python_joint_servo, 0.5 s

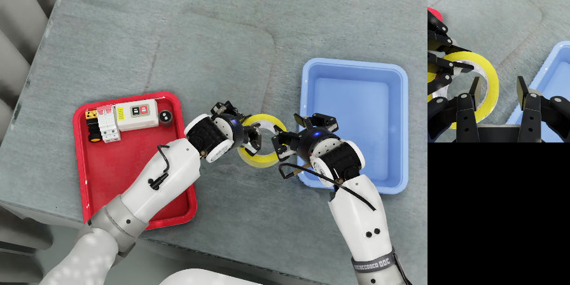R joints -31 -13 33 -90 56 -9 62, 475 -65 159, 49 46 -74, 69 -73 0, 47. L joints -29 2 -32 -82 -71 -3 -65, 473 11 117, 50 -36 -79, 58 81 0, 24. Camera 118 9 1237, 25 6 -97, 24 -97 0
right.servo_j([-0.537, -0.231, 0.578, -1.570, 0.971, -0.149, 1.089])
right.gripper.move(0.047)
left.servo_j([-0.502, 0.028, -0.561, -1.423, -1.239, -0.049, -1.127])
left.gripper.move(0.024)

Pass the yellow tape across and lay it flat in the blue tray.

right.servo_j([-0.537, -0.223, 0.584, -1.557, 0.979, -0.148, 1.080])
right.gripper.move(0.046)
left.servo_j([-0.527, 0.046, -0.614, -1.413, -1.205, -0.006, -1.110])
left.gripper.move(0.000)
